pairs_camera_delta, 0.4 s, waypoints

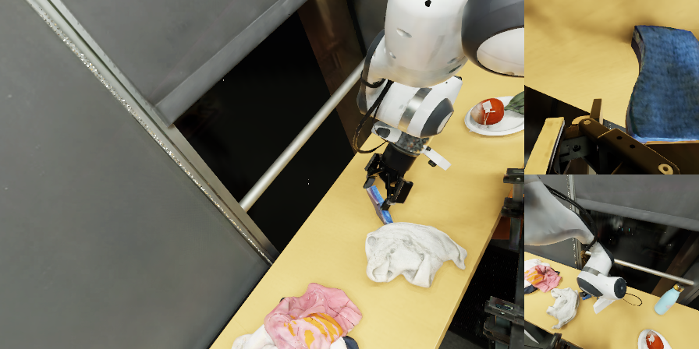R 306 67 828, -26 81 52, 21 58 -79, 88. Camera 743, -46 -67 -58

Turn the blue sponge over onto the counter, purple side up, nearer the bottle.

position x=+6 y=-6 z=-14 rotation rx=+3.8 ry=+15.0 rz=-17.1 grip=+1
